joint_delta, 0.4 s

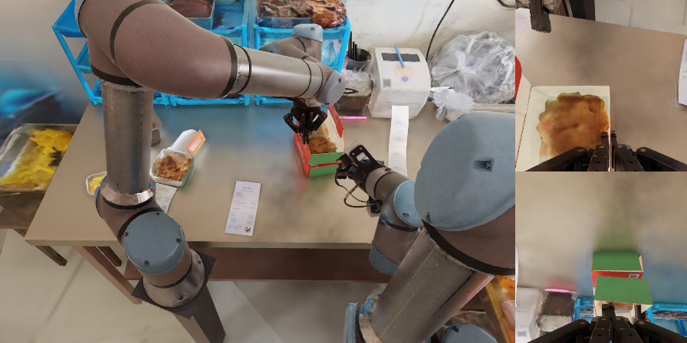R joints 96 -80 154 -215 -69 -14, 413 -29 151, 70 44 -57, -53 85 0, 0. L joints 62 -71 102 -110 -106 -56, 491 112 109, -29 -16 -94, -51 86 1, 4. Camera -200 -1 852, 56 22 -80, 36 -93 -1

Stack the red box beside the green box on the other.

L498514507477497496496
